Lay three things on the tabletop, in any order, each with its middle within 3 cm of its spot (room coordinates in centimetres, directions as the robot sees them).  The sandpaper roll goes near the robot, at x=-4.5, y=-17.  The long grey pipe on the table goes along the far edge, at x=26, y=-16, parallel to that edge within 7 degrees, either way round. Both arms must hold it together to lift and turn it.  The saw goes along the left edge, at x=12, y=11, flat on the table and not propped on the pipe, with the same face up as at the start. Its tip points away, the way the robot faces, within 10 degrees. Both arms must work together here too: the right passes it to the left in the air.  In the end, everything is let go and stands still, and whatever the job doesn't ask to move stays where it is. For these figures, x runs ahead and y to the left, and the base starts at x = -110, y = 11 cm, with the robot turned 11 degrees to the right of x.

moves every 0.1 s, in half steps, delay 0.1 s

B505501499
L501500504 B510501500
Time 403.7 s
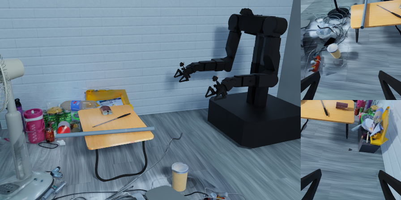C520 R554653787419554479468488594099e661629834 L596650662422551463464512592099e708629696

L501498504 B515502500
B518503500
B520503500
B520503500
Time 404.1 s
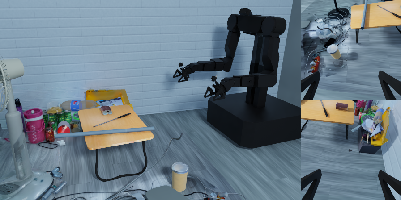C520 R551653786419554479468488594099e659629832 L593650661422551463464512592099e706629695

B520503500
B520504500
B520504500
B520504500
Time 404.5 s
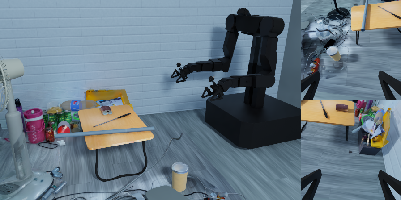C520 R547653784419554479468488594099e655629830 L588650659422551463464512592099e702629693

B520504500
B520503500
B520503500
B519503500
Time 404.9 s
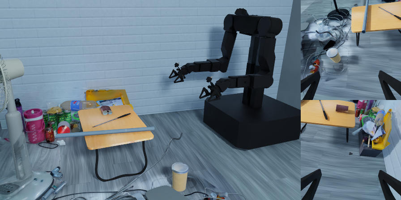C520 R542653782419554479468488594099e650629828 L584650656422551463464512592099e697629691

B519503500
B519504500
B520504500
B520504500
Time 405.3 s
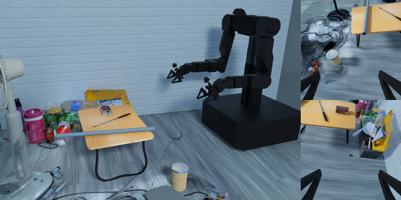C520 R538653779419554479468488594099e646629826 L580650654422551463464512592099e693629688

B520504500
B520503500
B520503500
B520503500
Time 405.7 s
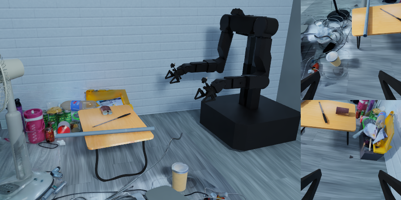C520 R534653777419554479468488594099e642629823 L575650652422551463464512592099e689629686

B520503500
B520504500
B520504500
B520504500
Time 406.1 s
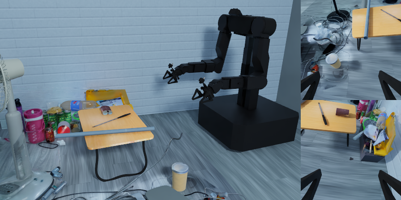C520 R529653775419554479468488594099e637629821 L571650650422551463464512592099e684629684

B520503500
B520503500
B519503500
B519504500
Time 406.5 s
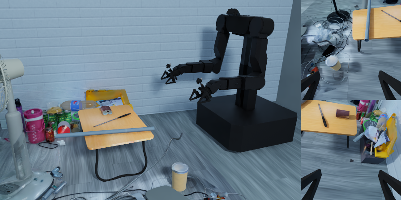C520 R525653773419554479468488594099e633629819 L567650647422551463464512592099e680629682

B519504500
B520504500
B520503500
B520503500
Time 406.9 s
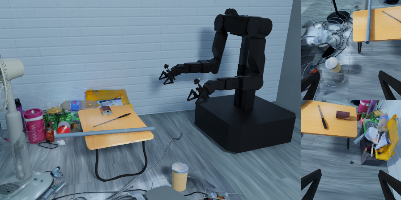C520 R521653770419554479468488594099e629629817 L562650645422551463464512592099e676629679

B520503500
B520503500
B520504500
B520504500
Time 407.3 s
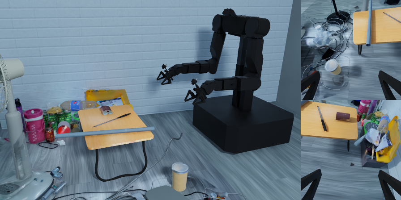C520 R516653768419554479468488594099e624629814 L558650643422551463464512592099e671629677

B520504500
B520504500
B520503500
B520503500
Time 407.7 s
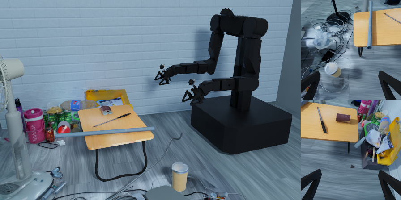C520 R512653766419554479468488594099e620629812 L554650640422551463464512592099e667629675

B519503500
B519503500
B519504500
B520504500
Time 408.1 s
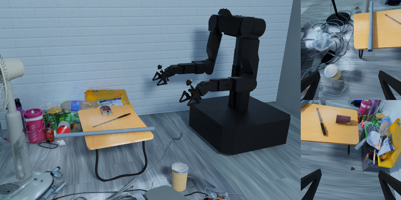C520 R508653764419554479468488594099e616629810 L549650638422551463464512592099e663629673

B520504500
B520504500
B520503500
B520503500
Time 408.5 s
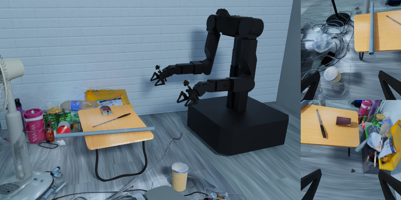C520 R503653761419554479468488594099e611629808 L545650636422551463464512592099e658629670

B520503500
B520503500
B520504500
B520504500
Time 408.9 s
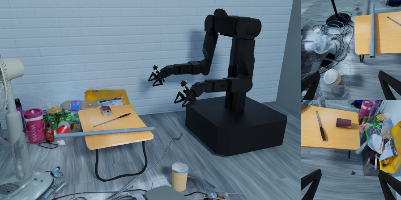C520 R499653759419554479468488594099e607629805 L541650634422551463464512592099e654629668

B520504500
B520504500
B520503500
B520503500
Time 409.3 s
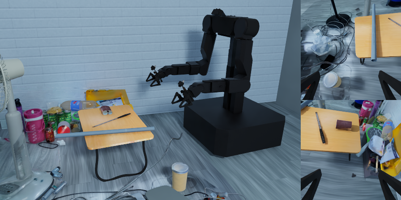C520 R495653757419554479468488594099e603629803 L536650631422551463464512592099e650629666

B519503500
B519503500
B519504500
B520504500
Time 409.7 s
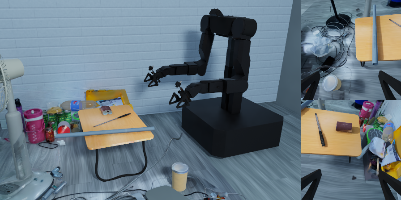C520 R490653755419554479468488594099e598629801 L532650629422551463464512592099e645629664

B520504500
B520503500
B520503500
B520503500
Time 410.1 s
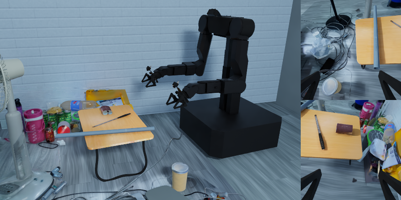C520 R486653752419554479468488594099e594629799 L528650627422551463464512592099e641629661

B520503500
B520504500
B520504500
B520504500
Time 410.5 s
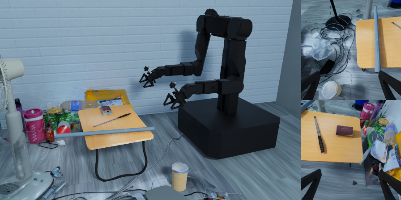C520 R482653750419554479468488594099e589629796 L523650625422551463464512592099e637629659

B520504500
B520503500
B520503500
B519503500
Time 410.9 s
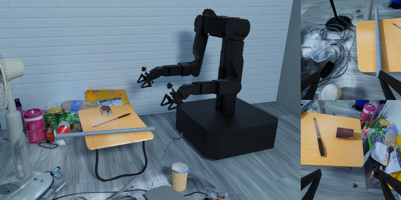C520 R477653748419554479468488594099e585629794 L519650623422551463464512592099e632629657

B519503500
B519504500
B520504500
B520504500
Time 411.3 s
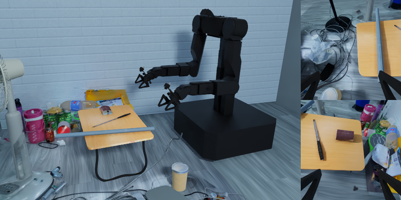C520 R473653746419554479468488594099e581629792 L515650620422551463464512592099e628629655

B520504500
B520503500
B520503500
B520503500
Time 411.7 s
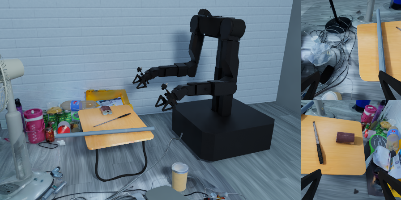C520 R469653743419554479468488594099e577629790 L510650618422551463464512592099e624629652

B520503500
B520504500
B520504499
B520504500
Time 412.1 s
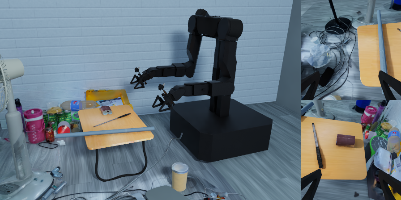C520 R464653741419554479468488594099e572629787 L506650616422551463464512592099e619629650

B520503500
B520503500
B520503500
B519504500
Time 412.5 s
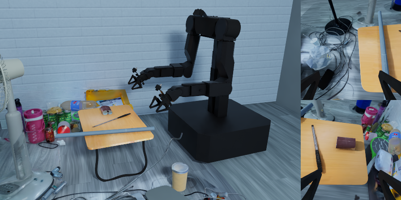C520 R460653739419554479468488594099e568629785 L502650614422551463464512592099e615629648

B519504500
B519504500
B520503500
B520503500
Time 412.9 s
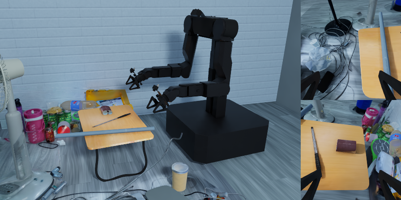C520 R456653737419554479468488594099e564629783 L497650611422551463464512592099e611629646

B520503500
B520503500
B520504500
B520504500
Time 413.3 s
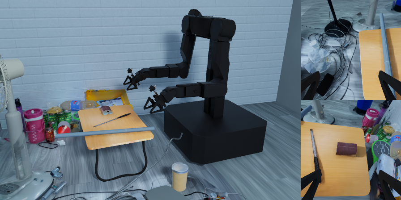C520 R451653734419554479468488594099e559629781 L493650609422551463464512592099e606629644

B520504500
B520504500
B520503500
B520503500
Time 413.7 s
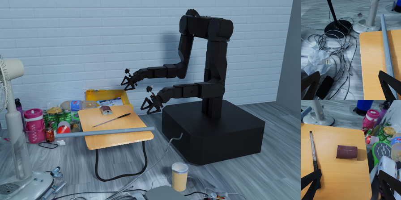C520 R447653732419554479468488594099e555629778 L489650607422551463464512592099e602629641

B520503500
B520503500
B519504500
B519504500
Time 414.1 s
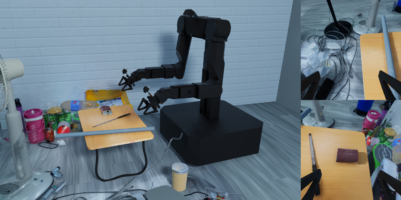C520 R442653730419554479468488594099e550629776 L484650605422551463464512592099e597629639

B519504500
B520503500
B520503500
B520503500
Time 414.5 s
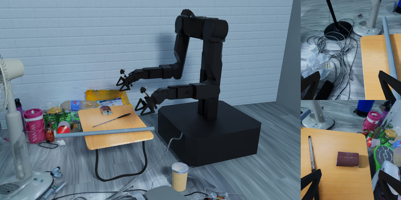C520 R438653728419554479468488594099e546629774 L480650602422551463464512592099e593629637

B520503500
B520504500
B520504500
B520504500
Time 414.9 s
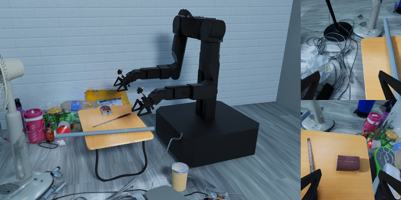C520 R434653725419554479468488594099e542629772 L476650600422551463464512592099e589629635

B520504500
B520503500
B520503500
B520503500
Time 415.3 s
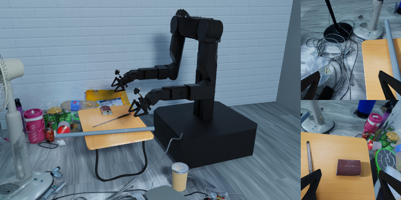C520 R430653723419554479468488594099e537629769 L471650598422551463464512592099e584629632

B520503500
B520504500
B519504500
B519504500
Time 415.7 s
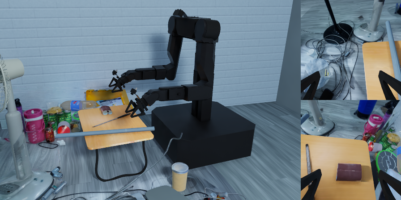C520 R425653721419554479468488594099e533629767 L467650596422551463464512592099e580629630

B519504500
B520503500
B520503500
B520503500
